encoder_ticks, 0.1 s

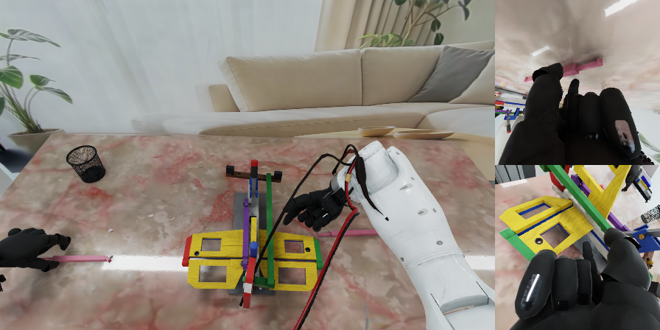R joints -59 -69 70 -68 -26 52 74, 456 -116 121, -1 99 -10, 5 10 99, 31, tips -3 -135 191, 8 -168 187, -26 -133 97, -14 -131 88, 7 -125 77. L joints 46 -26 12 -47 19 -35 45, 399 471 16, 2 -38 -93, 100 0 2, 31, tips -45 130 192, -36 156 186, -41 124 94, -31 126 85, -12 122 85. Camera 96 -12 689, 68 -1 -73, 0 -100 1
1382,1265,2843,1279,1751,2645,2892,31,-3,-135,191,8,-168,187,-26,-133,97,-14,-131,88,7,-125,77,2574,1755,2182,1513,2263,1651,2559,31,-45,130,192,-36,156,186,-41,124,94,-31,126,85,-12,122,85

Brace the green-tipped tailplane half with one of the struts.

1382,1265,2843,1279,1751,2645,2892,34,-2,-135,190,8,-167,186,-26,-133,97,-14,-131,88,7,-125,77,2579,1743,2184,1530,2260,1646,2557,17,-38,136,190,-32,148,183,-41,124,94,-31,126,85,-12,123,85
